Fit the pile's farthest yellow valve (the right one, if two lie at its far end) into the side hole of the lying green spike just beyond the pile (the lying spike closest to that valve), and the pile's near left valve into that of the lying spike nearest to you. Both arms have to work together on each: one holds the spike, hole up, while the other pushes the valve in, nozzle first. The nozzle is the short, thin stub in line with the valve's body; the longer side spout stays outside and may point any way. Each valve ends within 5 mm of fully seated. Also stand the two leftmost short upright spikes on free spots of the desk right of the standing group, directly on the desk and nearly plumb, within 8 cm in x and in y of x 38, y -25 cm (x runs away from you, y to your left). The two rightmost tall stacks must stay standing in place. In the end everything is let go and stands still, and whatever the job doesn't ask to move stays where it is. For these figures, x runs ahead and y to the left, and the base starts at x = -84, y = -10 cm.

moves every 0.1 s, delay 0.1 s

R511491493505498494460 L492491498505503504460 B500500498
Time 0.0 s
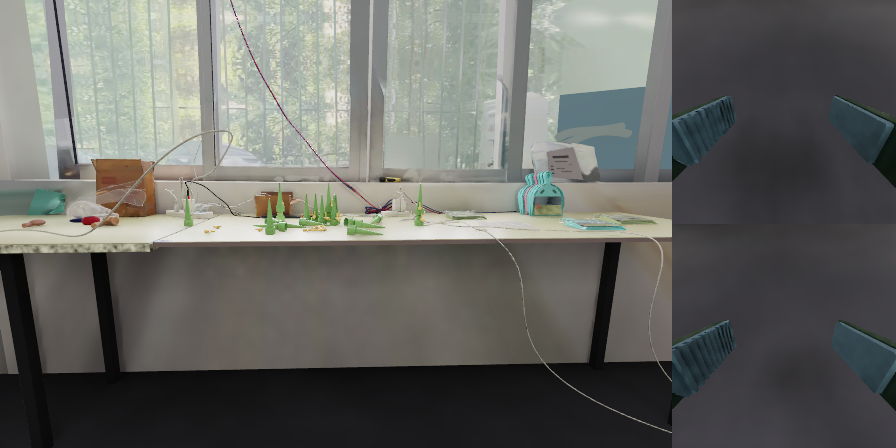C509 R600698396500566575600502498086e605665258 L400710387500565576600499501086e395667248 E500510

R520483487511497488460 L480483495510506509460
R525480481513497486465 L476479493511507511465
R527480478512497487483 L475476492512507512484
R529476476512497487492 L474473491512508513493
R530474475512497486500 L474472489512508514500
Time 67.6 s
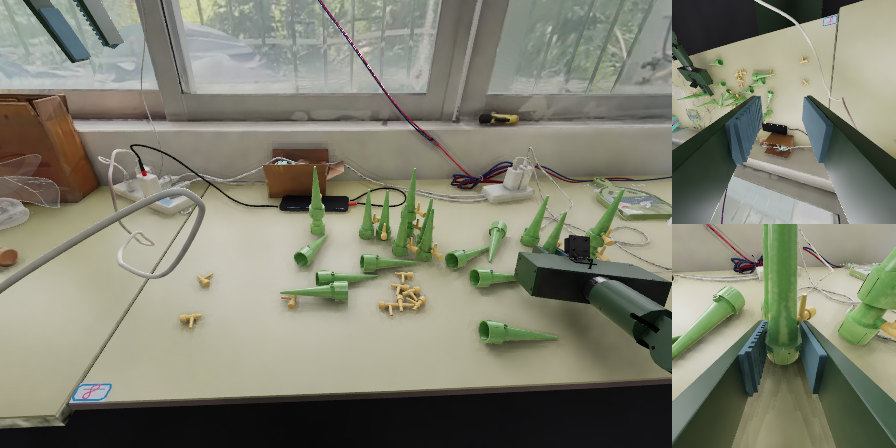C534 R597590364519537591598499480027e623491307 L444508346533594499406533506037e384471279 E500534

hold
hold
hold
R500500500500500500516
R500500500500500500516
R499496495500500500511
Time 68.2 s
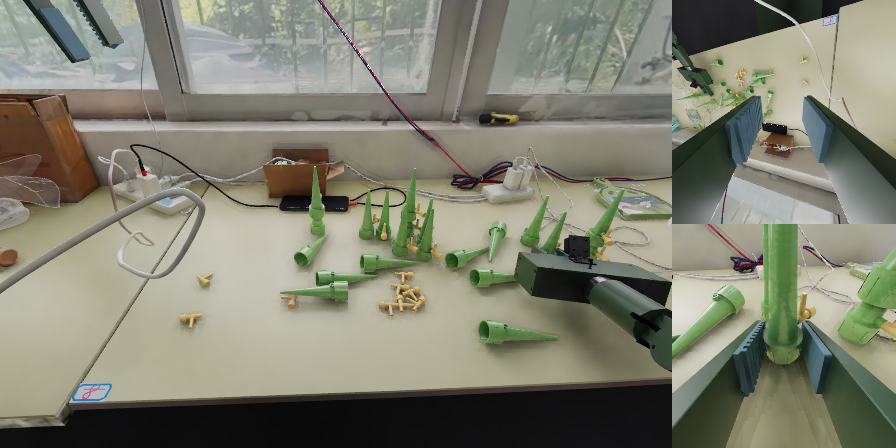C534 R597590364519537591598499480042e623490306 L444508346533594499406533506037e384471279 E500534

R498491491
R496484484
R495478477
R495464486500501502479
R496452497499501504479e516457428
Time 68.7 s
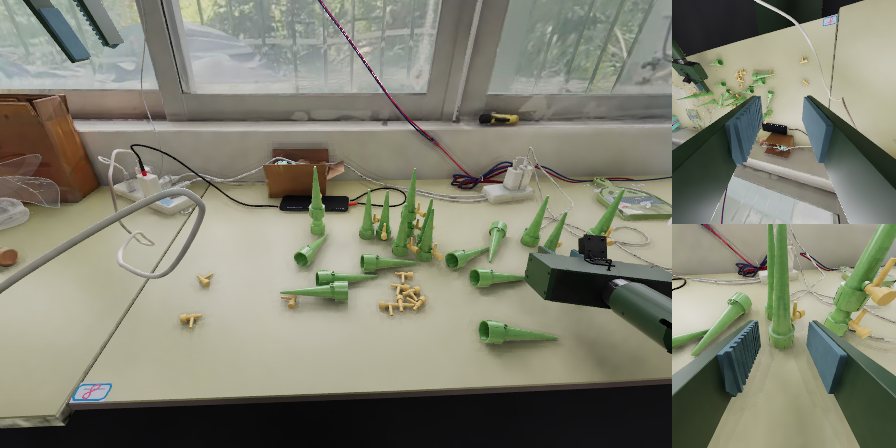C534 R596583357519538590598499480036e623484298 L444508346533594499406533506037e384471279 E500534

R495463501497503509491e519469435
R494479500495506513500
R493487500494507514500
R492488500494506514500
R492489500493507513500
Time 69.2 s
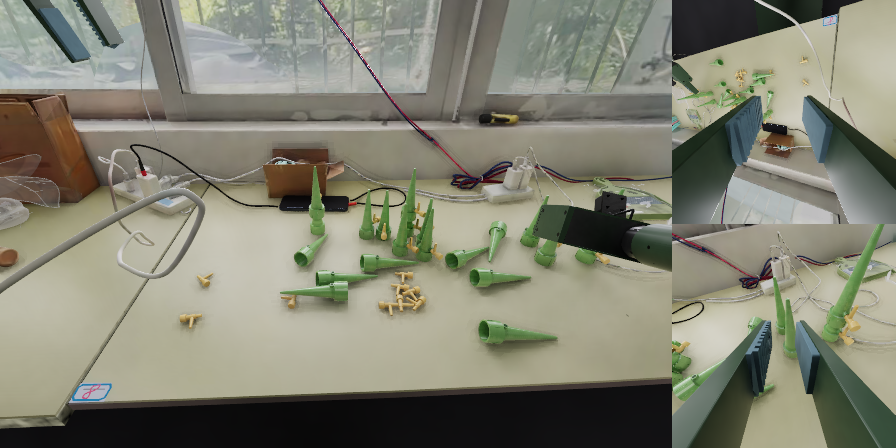C534 R593570356518551584594517470021e631472273 L444508346533594499406533506037e384471279 E500534

R493489500493508513500
R491490500493508513500
R491490500493508513500
R491490500493508512500
R491491500493509512500
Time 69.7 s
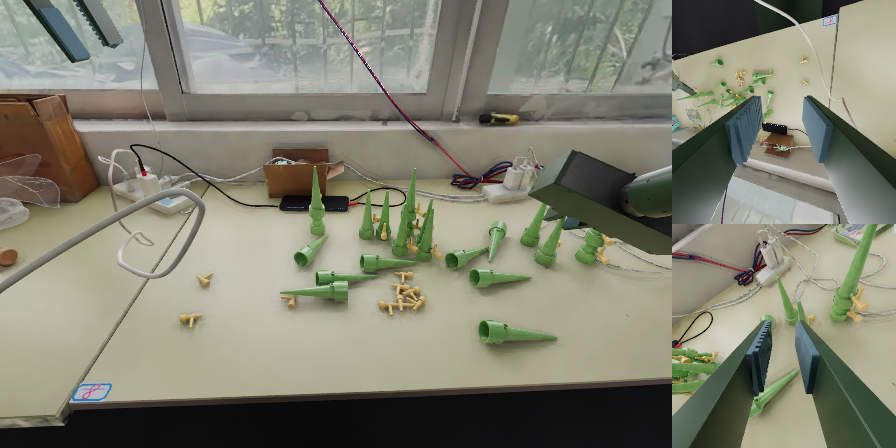C534 R588565356517566573582532453021e634471265 L444508346533594499406533506037e384471279 E500534

R491491500493510512500
R491491500493510511500
R495495500496505506500
R498499500
hold
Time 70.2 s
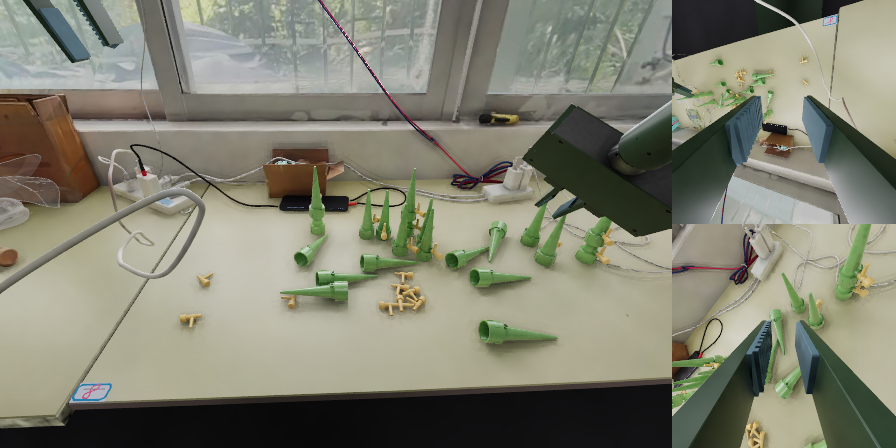C534 R585561357514574566571539441021e634471266 L444508346533594499406533506037e384471279 E500534

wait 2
R496502501499503502500e496500505
R483509506495510508500e484500521
R465520509490519514500e469503540
R446532508486525518500e456508555
R431541500482528520500e449515561
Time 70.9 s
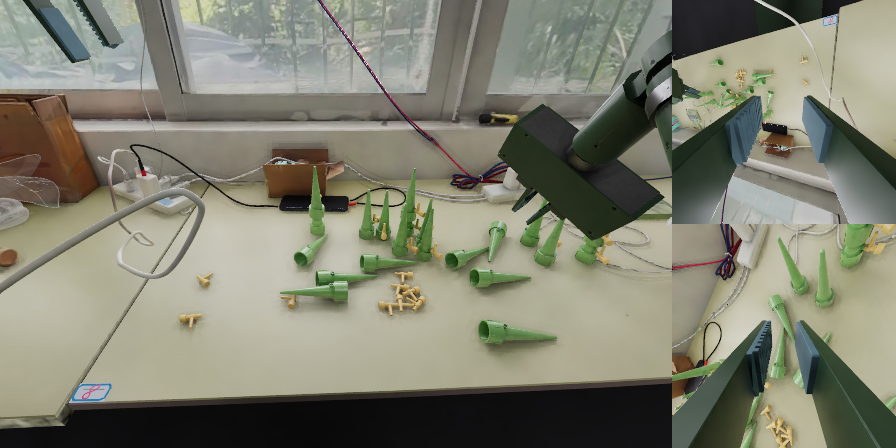C534 R572568360515584552544542421021e624474278 L444508346533594499406533506037e384471279 E500534

R423545490479528519500e447522561
R424543482479526516500e450527554
R435535478481521512500e459526542
R458522483487512506500e474518525
R484509493495504502500e489508510
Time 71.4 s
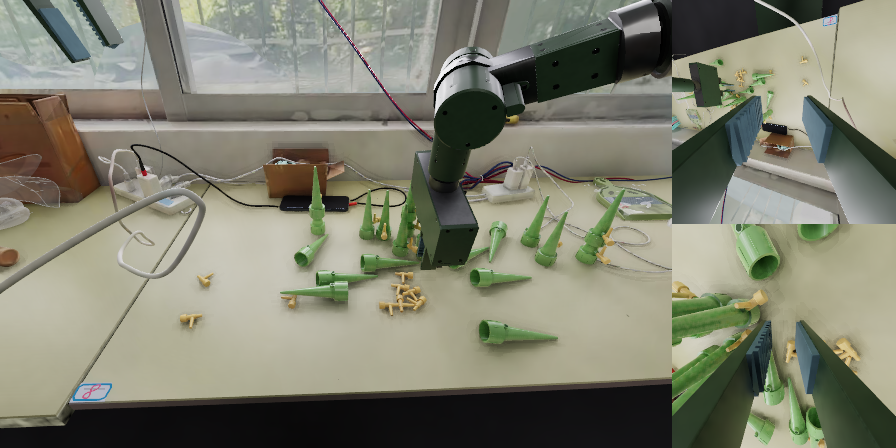C534 R538587352505598518498518402021e604482301 L444508346533594499406533506037e384471278 E500534

R497503499
hold
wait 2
R500502499501503501500
R500504499501506502500
R501505499501507501500
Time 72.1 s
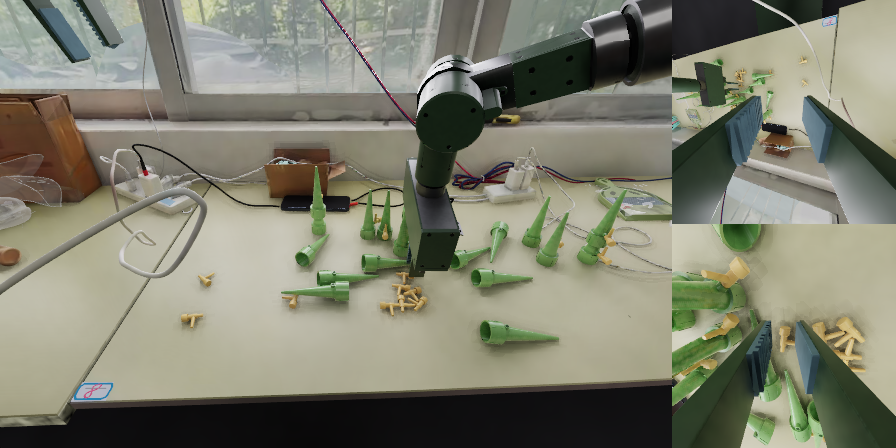C534 R537588352504598517493518402021e601484303 L444508346533594499406533506037e384471279 E500534

R501505499501507501500
R500505498501507502500
R500503499501505502500
R500503500
R500505500
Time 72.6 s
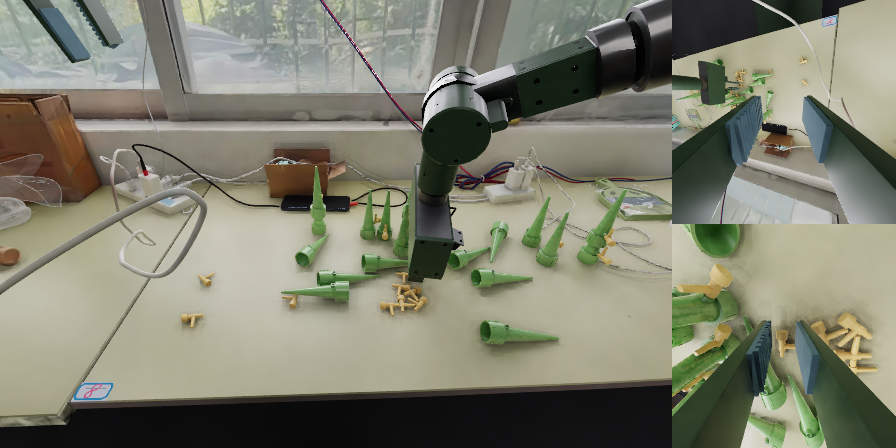C534 R537590351504598519482519403021e601483302 L444508346533594499406533506037e384471279 E500534

R500505500
R500505500
R500505500
R500503500
R500503500
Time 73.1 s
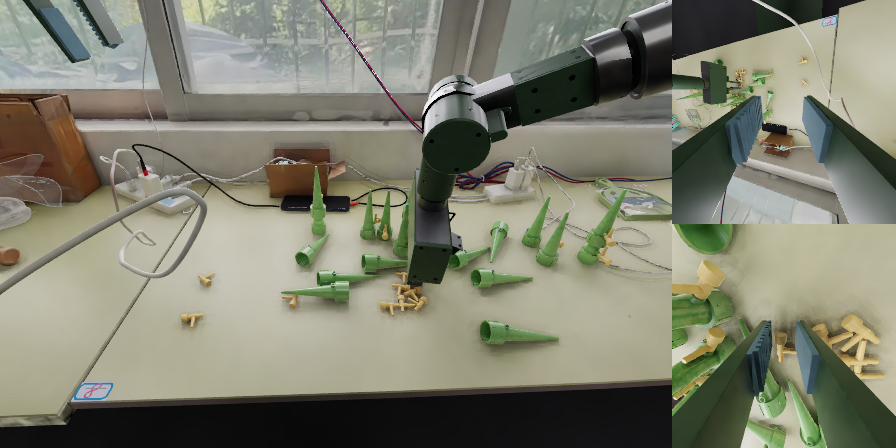C534 R537592351503598519482519403021e601483302 L444508346533594499406533506037e384471279 E500534

R500503500
R501503500
R500503500
R500500500
R500500500
R500500500
R500499499
R500499499
hold
R500500500499500500494
R500501500499500500494
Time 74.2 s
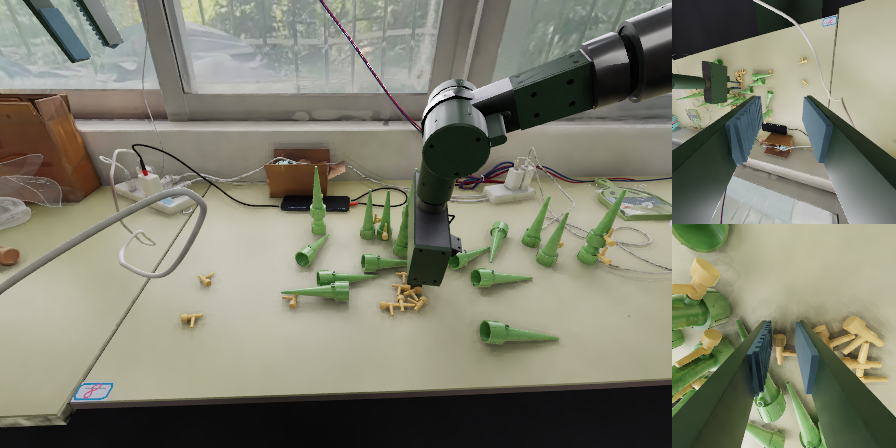C534 R537592351504598518482519403018e600483303 L444508346533594499406533506037e384471279 E500534

R500502500499500500494
R500502499498500500495
R500502499499500500492
R500501500500500500493
hold
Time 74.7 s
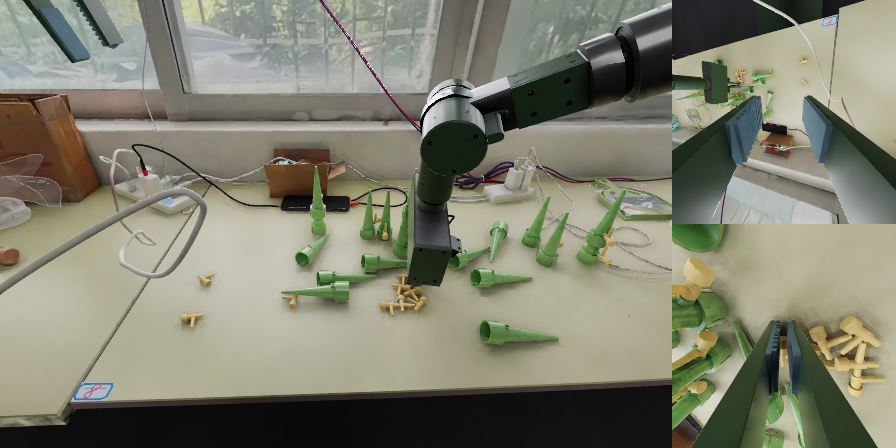C534 R537593351503598517482518403007e601484303 L444508346533594499406533506037e384471279 E500534

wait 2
R500494500
R500488500
R500481500
R500475501
R500484501
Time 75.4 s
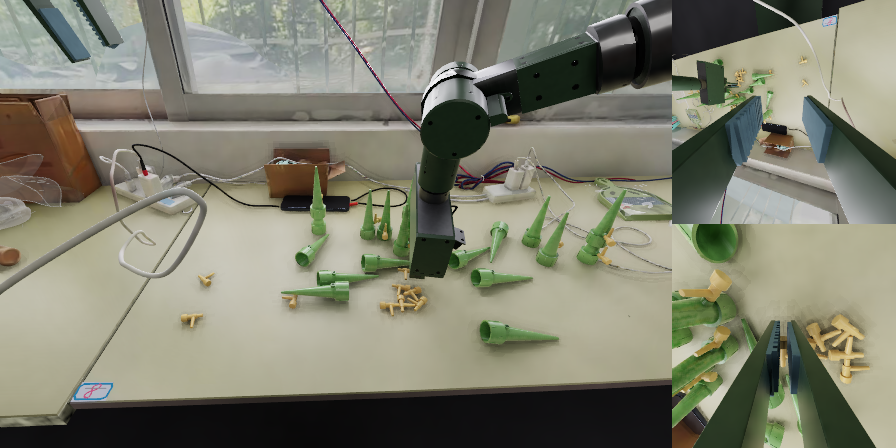C534 R537586351504599517483517403007e602482302 L444508346533594499406533506037e384471279 E500534

R500496500
hold
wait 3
R498475498500504503500
R496451496500508506500
R494447496501511509500
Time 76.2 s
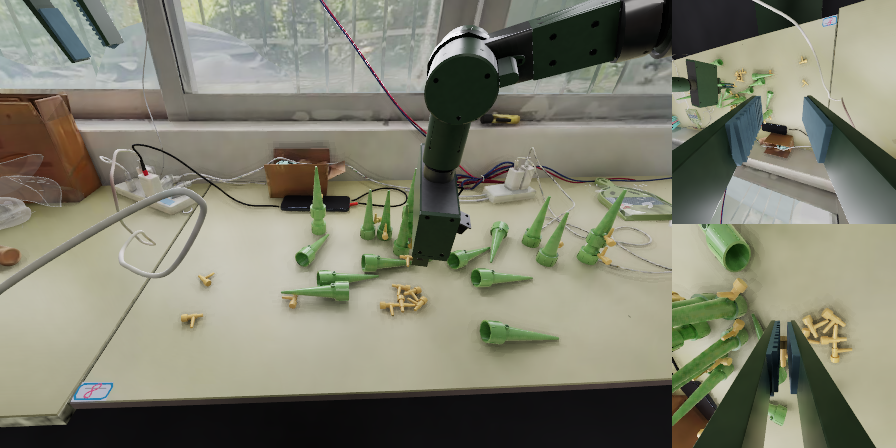C534 R536575350501599517476516404007e604480297 L444508346533594499406533506037e384471279 E500534

R494455494500513510500
R494458494500513509500
R494458493500513509500
R494457493499513510500
R494457493499512510500
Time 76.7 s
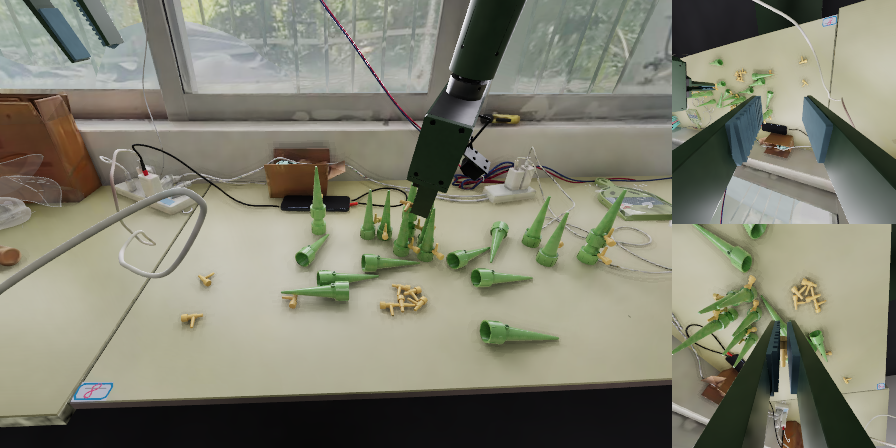C534 R533552347488598517451509413006e610474288 L444508346533594499406533506037e384471279 E500534

R496475496499507506500
R499493499
hold
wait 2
R499503498499501501500e502501501
R495508493494505506500e508504505
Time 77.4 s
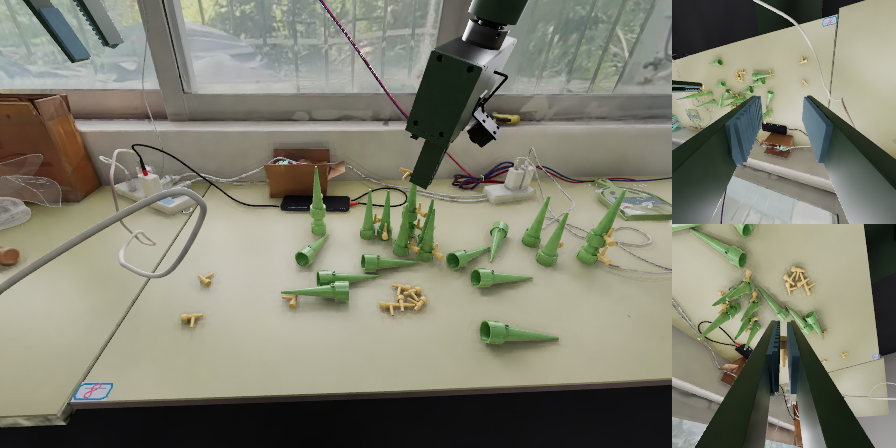C534 R532546345483597518445506417006e614474285 L444508346533594499406533506037e384471279 E500534

R490513486487510513500e518509510
R486516480481515519500e527515514
R483516475474520523500e534520517
R481511473468524525500e539525519
R481503475462528526500e543530519
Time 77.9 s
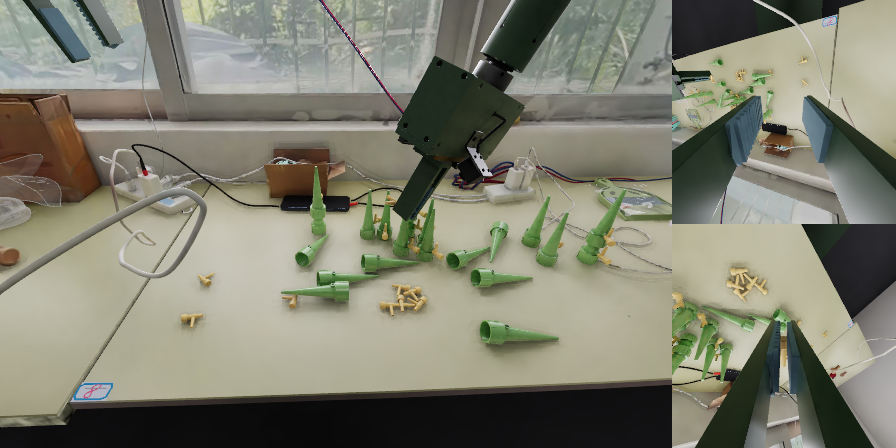C534 R523553334451586491430454446006e627482291 L444508346533594499406533506037e384471279 E500534

R483494479457531526500e545535517
R487487487452533524500e547538513
R493482496449533522500e546540510
R501481507447532520500e545541505
R508483516447530519500e543541501
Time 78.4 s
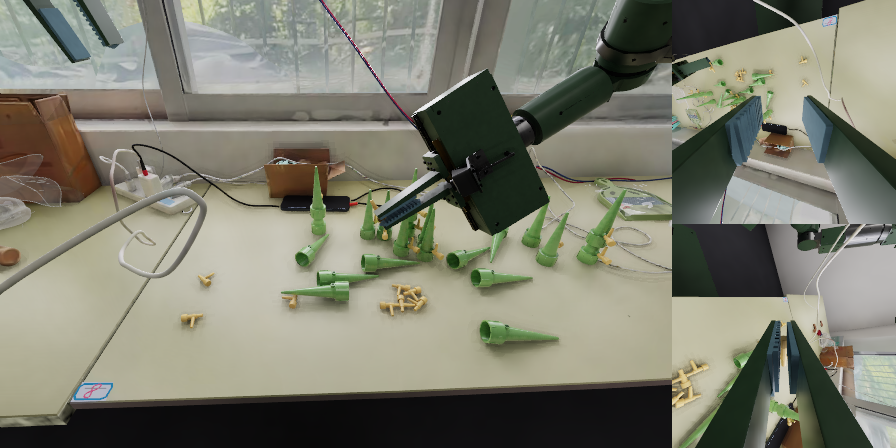C534 R517545328410538478457423547006e649500297 L444508346533594499406533506037e384471279 E500534

R514488522448528516500e539539497
R518494526452524514500e534536494
R520499526458520512500e528531493
R519504522464516509500e523525492
R515505516474512507500e516518493
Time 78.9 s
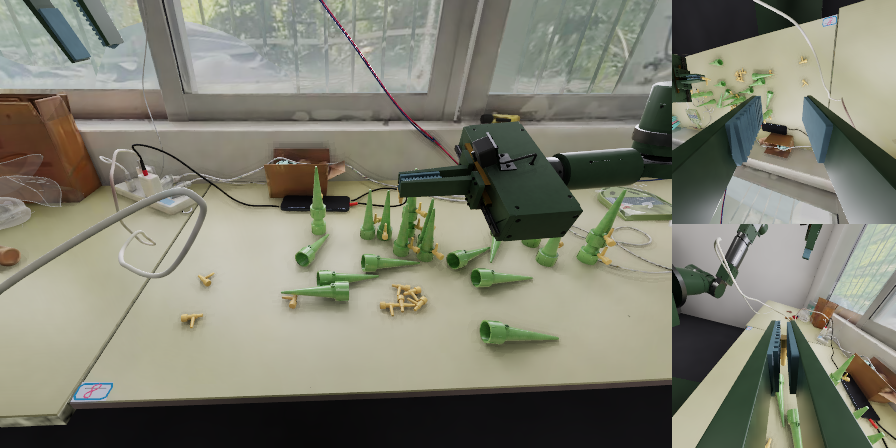C534 R525543340400505503502485599006e665516296 L444508346533594499406533506037e384471279 E500534

R509504510485507505500e509511496
R504502504494502502500e503505499
hold
hold
hold
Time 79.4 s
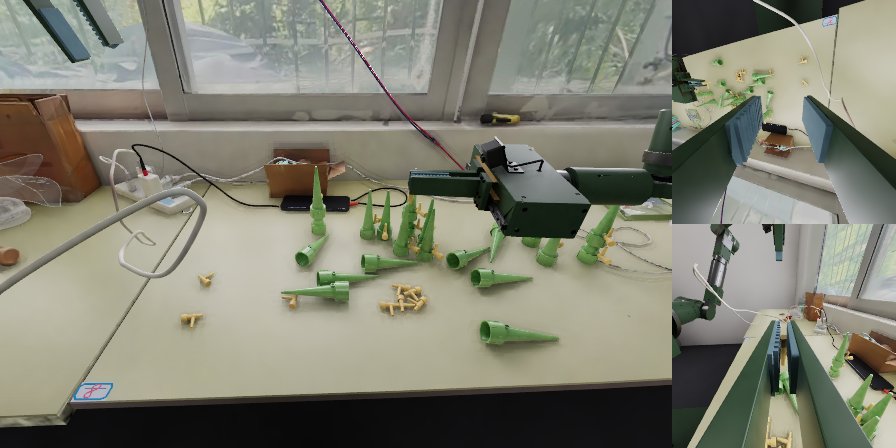C534 R528544343400501508508498600006e669520294 L444508346533594499406533506037e385471279 E500534

hold
L503503502501502500500e501501502
L512510509502506500500e506502508
L525520517504512500500e513504516
L537532523506517501500e520506523
L547542527507521501500e525509529
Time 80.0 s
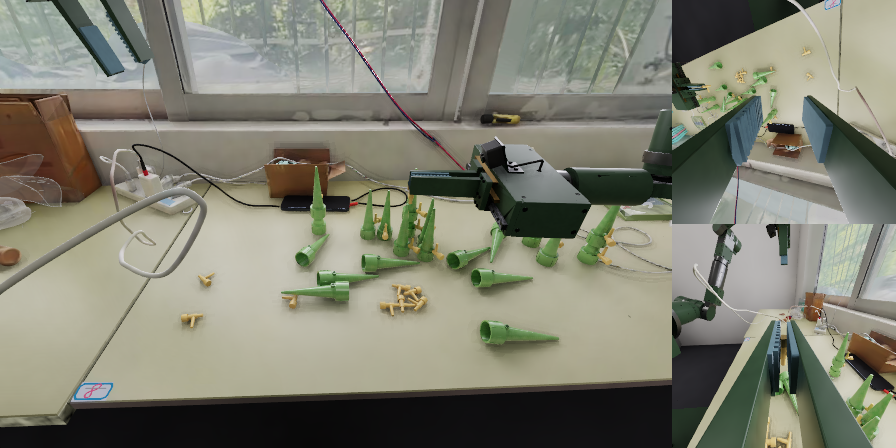C534 R528544343400501508508498600006e669520294 L451513351533594499408532520037e389473284 E500534

L555551527508525500500e530513534
L561559525508528499500e533517536
L565564521508530499500e536520537
L568568514508531498500e537524537
L568569507508531497500e536526534
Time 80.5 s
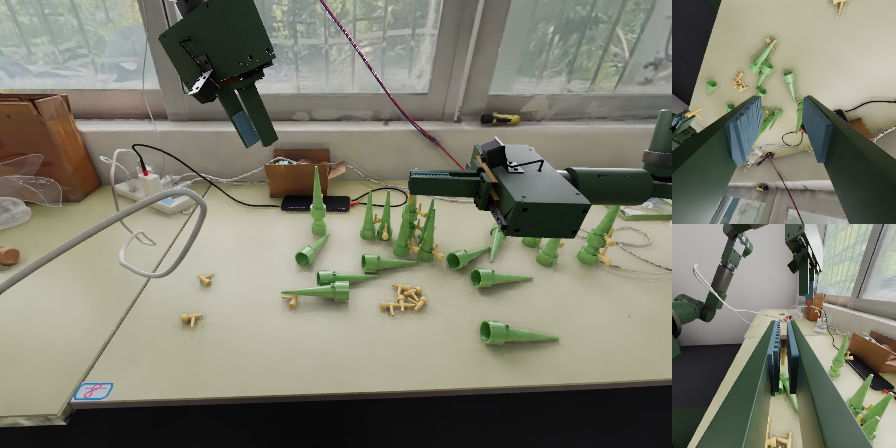C534 R528544343400501508508498600006e669520294 L482542364534594498431526567037e404480300 E500534

L565567500508529496500e534528531
L560562494507526496500e531528527
L553554489506523496500e529527523
L544545488504520496500e524523518
L533534489503515497500e518518513
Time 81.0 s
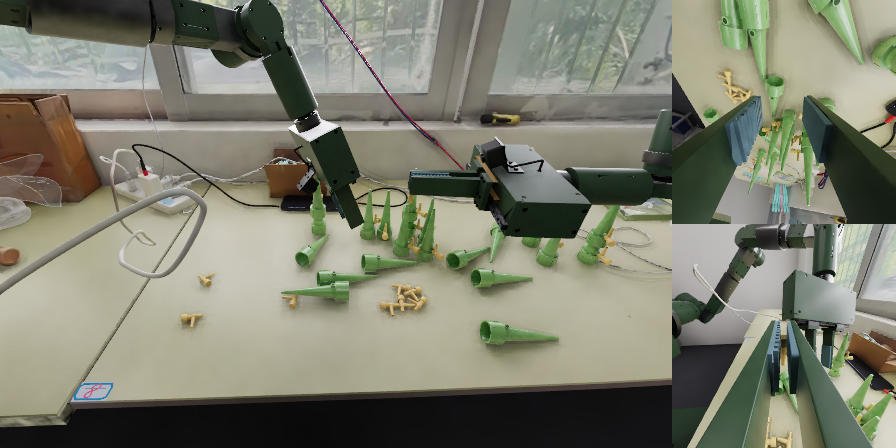C534 R528544343400501508508498600006e669520294 L515575361539592492477517596037e421493314 E500534

L519520493502508498500e510511507
L507508497e503504502
L501502499
hold
R500500500500500500506
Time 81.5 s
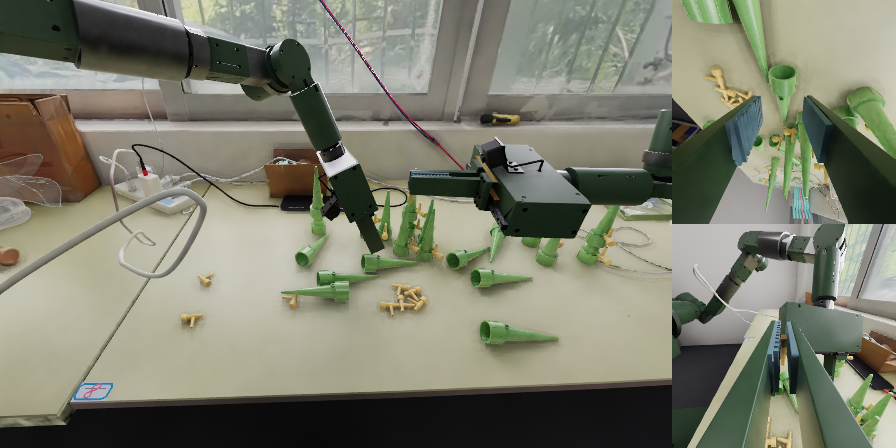C534 R528544343400501508508498600006e669520294 L520580359540591491484516597037e425497317 E500534

hold
L499506498
L499512497
L499514497
L499509498
L499509499
L500512500
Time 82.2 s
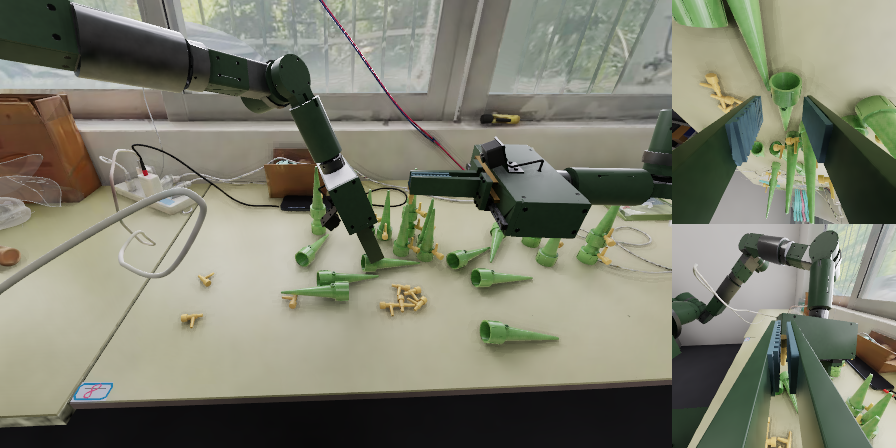C534 R528544343400501508508498600006e669520294 L520585358540591491485516598037e424498318 E500534

L500515500
L500513500
L500509500
L500506500
L500503500500499500463
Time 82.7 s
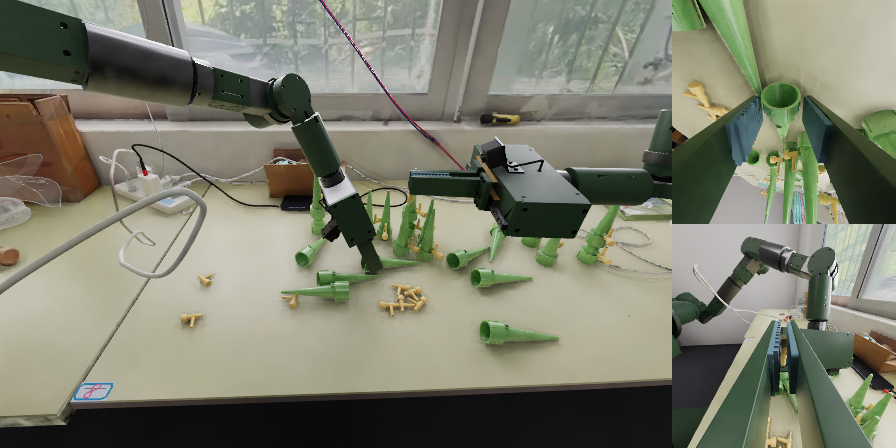C534 R528544343400501508508498600006e669520294 L520590358540591491485516597037e424500319 E500534

L500501500500499500463
L500500500500500500473
L500501500500500500473
L500501500500500500473
L496496499
L492491497
L489476490500502499490
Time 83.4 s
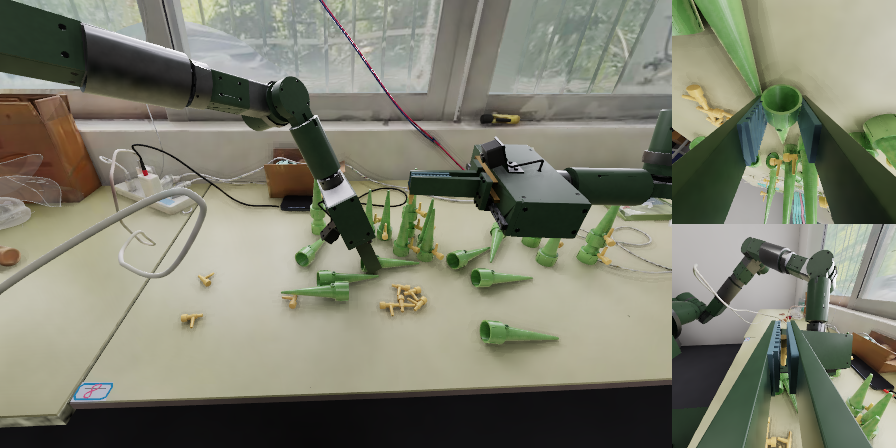C534 R528544343400501508508498600006e669520294 L519590358540591491484516597027e422499319 E500534

L487461484500505497490
L492474490500503498490
L498493498
hold
hold
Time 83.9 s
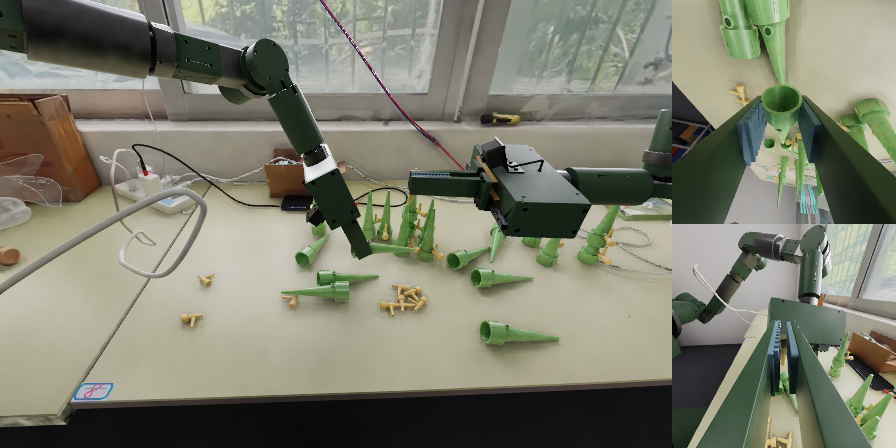C534 R528544343400501508508498600006e669520294 L515579354542590490488517598027e417494316 E500534

hold
L509481490499507496490
L518462480499513493490
L523457477499512493490
L524458477500510493490
L515476486500506496490
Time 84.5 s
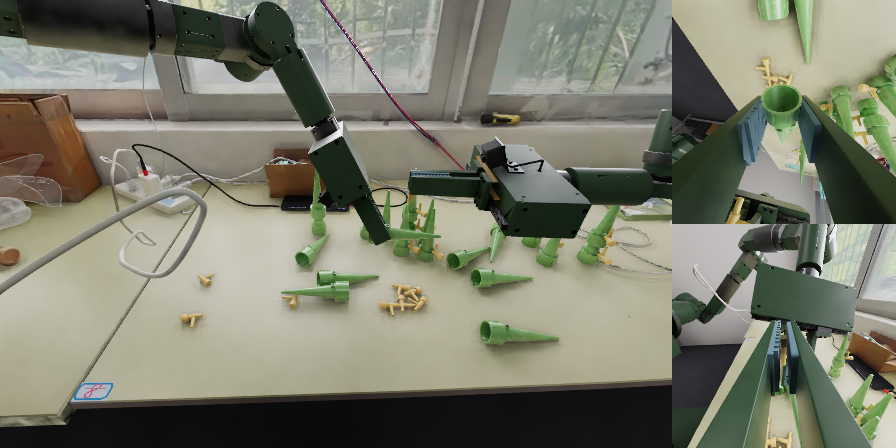C534 R528544343400501508508498600006e669520294 L524563345548586481506518598027e417494316 E500534

L504493497
hold
hold
hold
R499502501
R498504502499500500500
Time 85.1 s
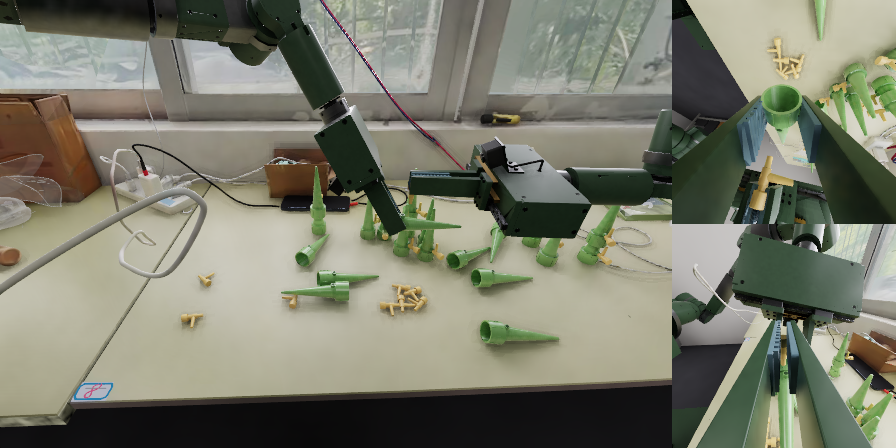C534 R528544343400501508508498600006e669520294 L525561344549585480508518598027e418493315 E500534

R498504503
R498503503498500500500
R497504502
R497504502498500499500
R498504502
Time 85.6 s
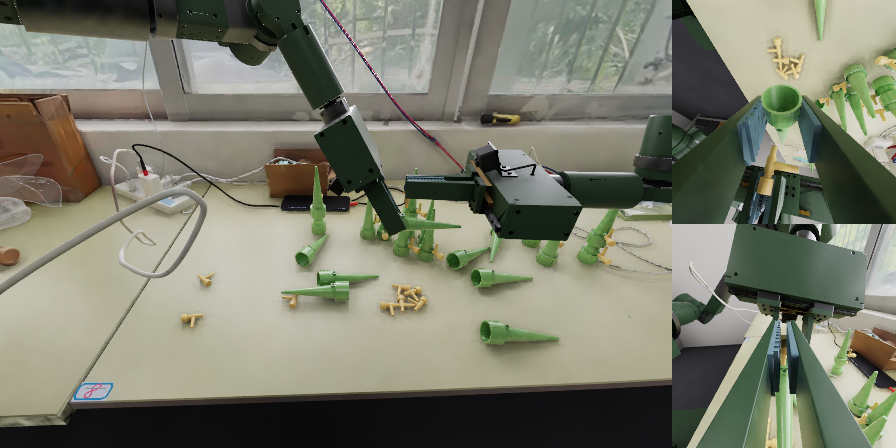C534 R526546344400502508508501600006e668521296 L525561344549585480509518598027e418493315 E500534

R499504501
R501505500
R501504499
hold
hold
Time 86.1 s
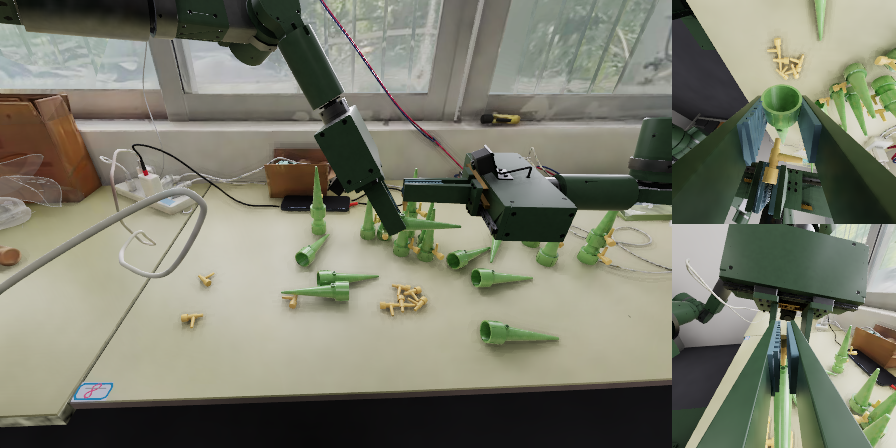C534 R526547344400502508508502600006e667521297 L525561344549585480509518598027e418493315 E500534

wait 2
R500502500
R499503499
R499504499
R500505500
R500505500
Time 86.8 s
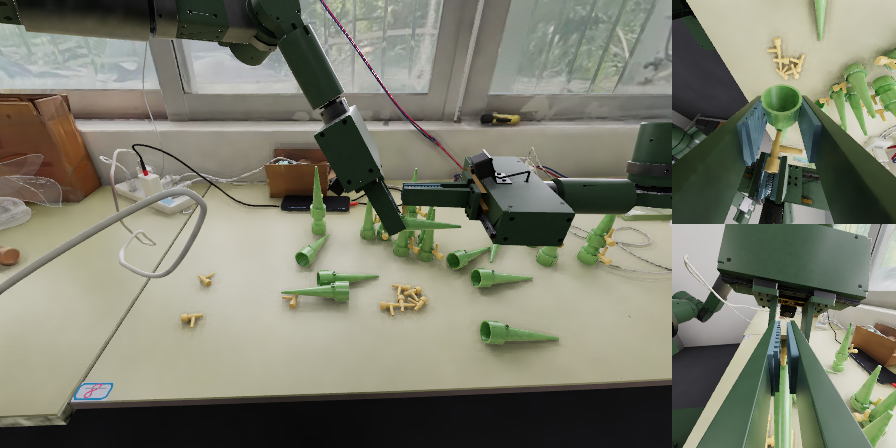C534 R526549344400502508508502600006e668522297 L525561344549585480509518598027e418493315 E500534

R500504500
R500504500
R500505500
R500505500
R500506500
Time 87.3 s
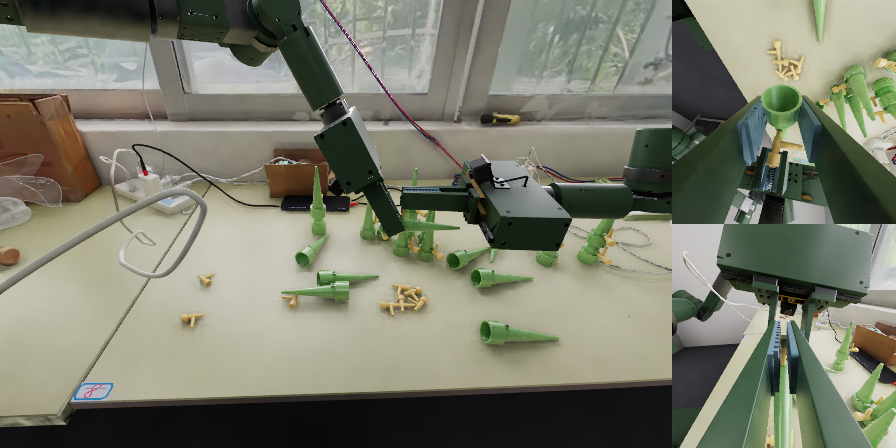C534 R526550344400502508508502600006e668523298 L525562344548585480508518598027e418494315 E500534

R500506500
R500504500
R500500500
R500500500
hold
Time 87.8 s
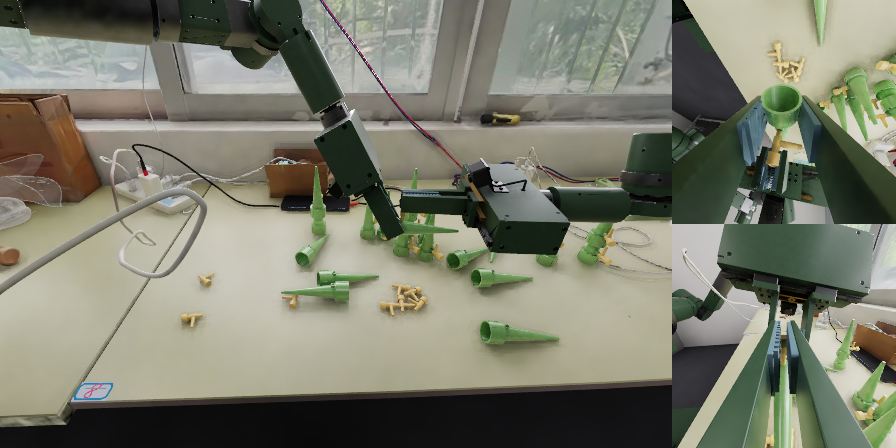C534 R526551344400501508508501600006e668524298 L525562344548585480508519598027e418494315 E500534

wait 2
R501500500
R503499500
R502500501
R499501503
R497501502
R497502500
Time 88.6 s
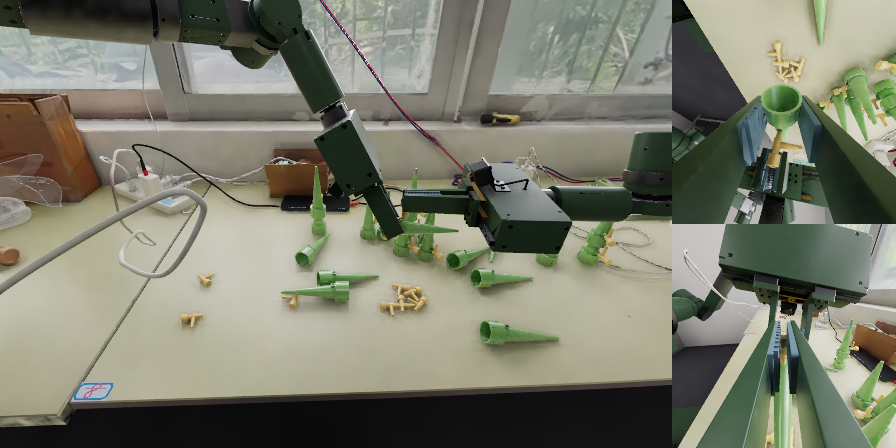C534 R526551344400502508508502600006e668524298 L524562344548585480508518598027e418494315 E500534

R498502498
R498501497
R500501497
R502501497
R503502499
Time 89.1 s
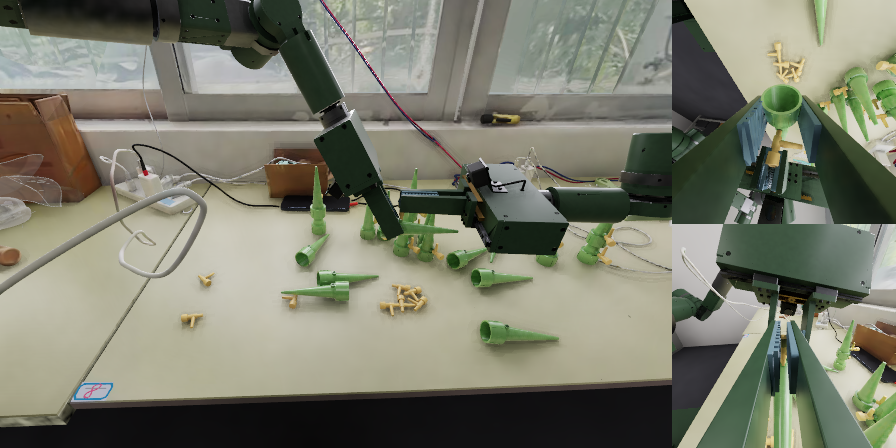C534 R526551344400502509509501600006e668524298 L524562343548585480509519598027e418494315 E500534

R504502501
R501503502
R498503502
R499504501
R500504500
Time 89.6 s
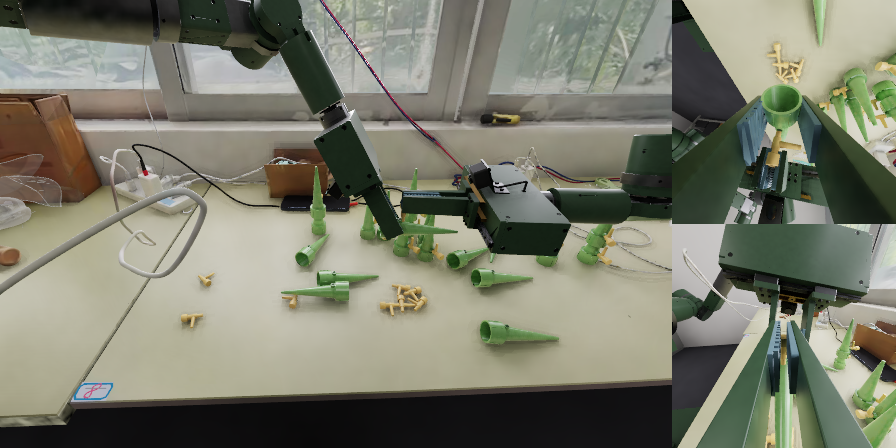C534 R526551344400501508508502600006e668524298 L524563344547586480508518598027e418494315 E500534

R500503500
R500503501
R500502501
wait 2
R500502500
R500502500
R500502500
R501500500
R502499500
R503498499
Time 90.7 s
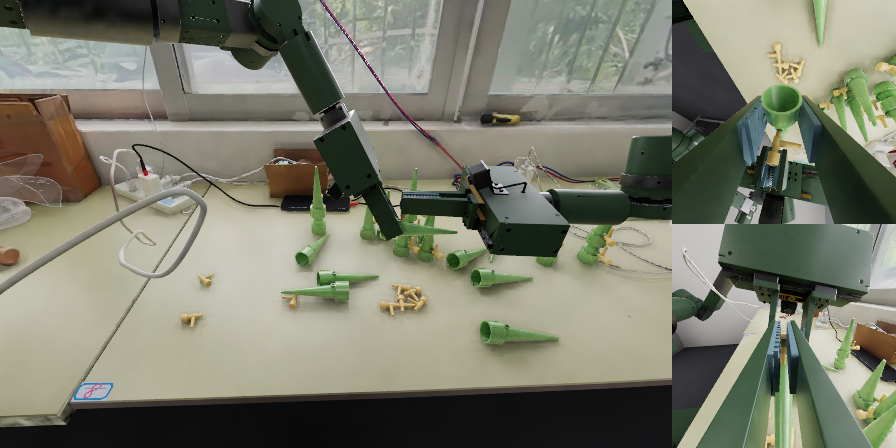C534 R526551344400501508508502600006e668525298 L524562344548586480508519598027e418494315 E500534

R502500501
R500501503
R498502503
R497502502
R497502500
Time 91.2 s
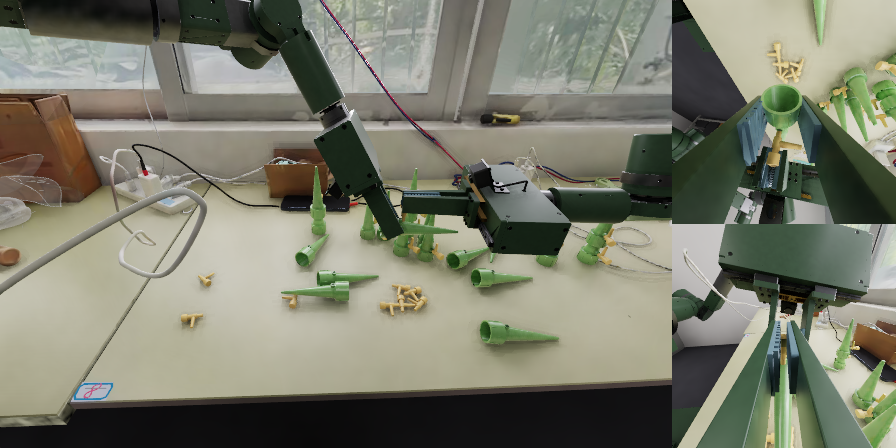C534 R526551344400501508508502600006e668524298 L524562344548586480508518598027e418494315 E500534

R497502498
R499501497
R501502497
R502502498
R503502499
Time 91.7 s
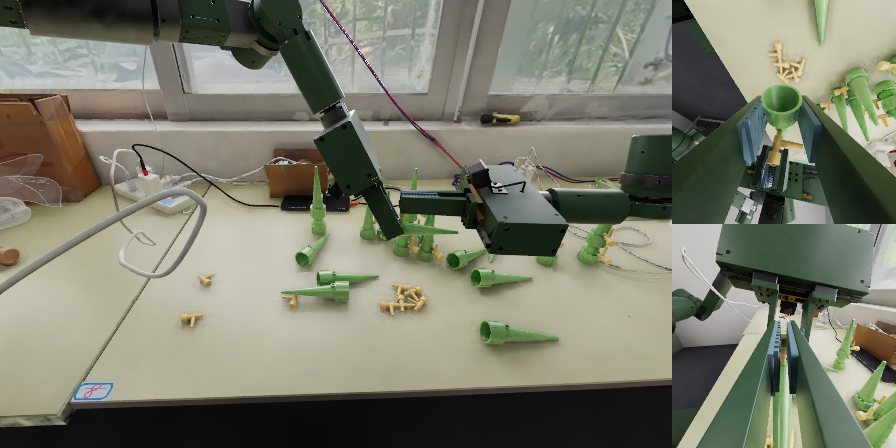C534 R526551344400501509509501600006e668524298 L524562343548586479509519598027e418494315 E500534

R502503501
R500504502
R499505502
R500505501
R500503500
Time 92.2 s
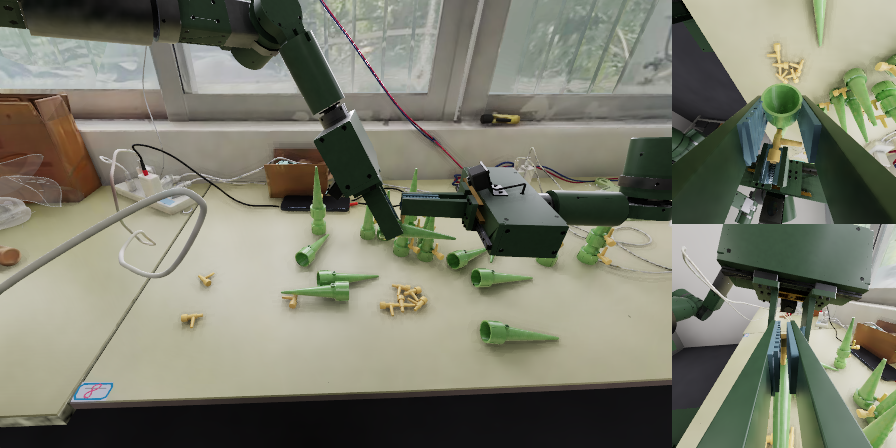C534 R526552344400501508508502600006e668525298 L524563344547586480508518598027e418494315 E500534

hold
hold
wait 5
R500488500
R500474500
R500481500
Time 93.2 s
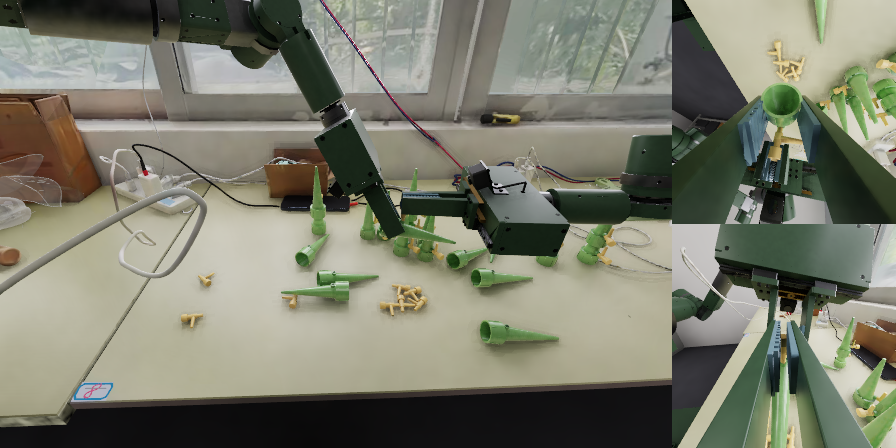C534 R526549344400502508508502600006e668524298 L525561343548585480509519598027e418494315 E500534

R500494500 L499502500
hold
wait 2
R502501500500500503500
R504501500501500507500
R505503500501500508500
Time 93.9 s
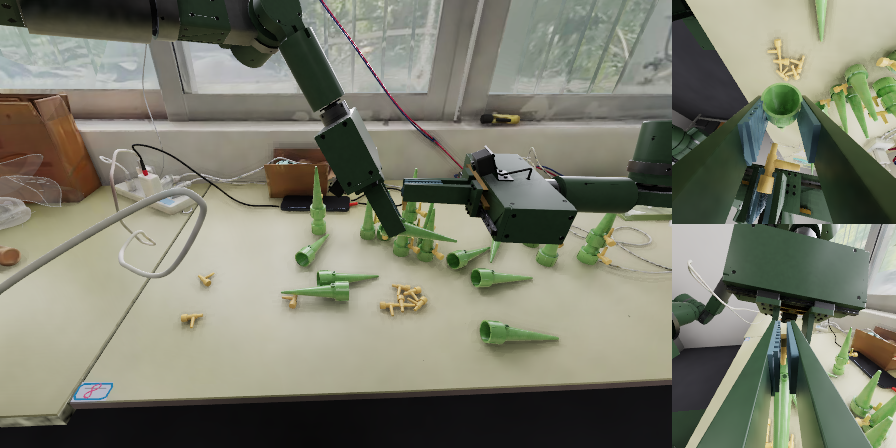C534 R526547344400499508508501600006e668523297 L525561344548585480509518598027e418494315 E500534

R505503499501500508500
R503502500500500505500
R503502500500500505500
R503502500501500506500
R503503500500501505500
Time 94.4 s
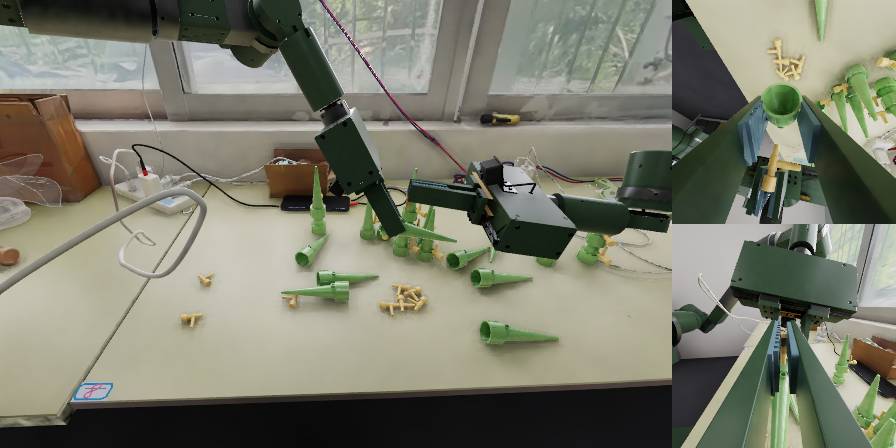C534 R528548344401486508508500600006e672535299 L525561344548585480509518598027e418494315 E500534

R501503500
R500504500
R499503501
hold
hold
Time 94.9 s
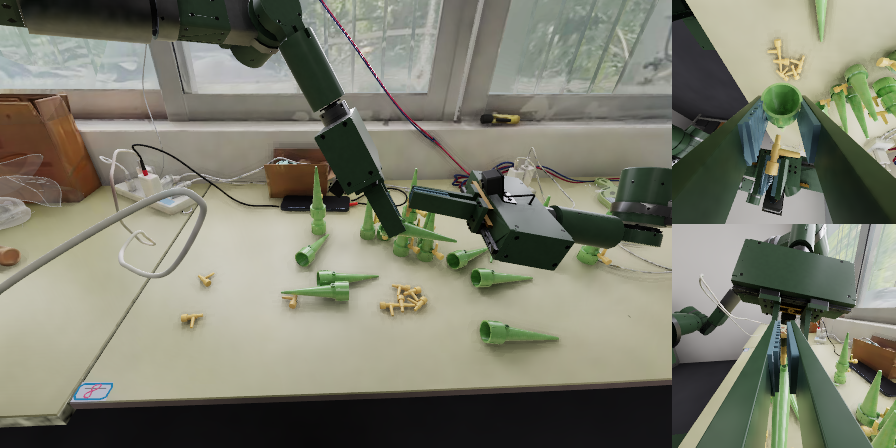C534 R529549343402484509509500600006e672540300 L525561344548585480509518598027e418494315 E500534

hold
R499501501
R498503502
R499502501
R499503500
R499504499
R499505499
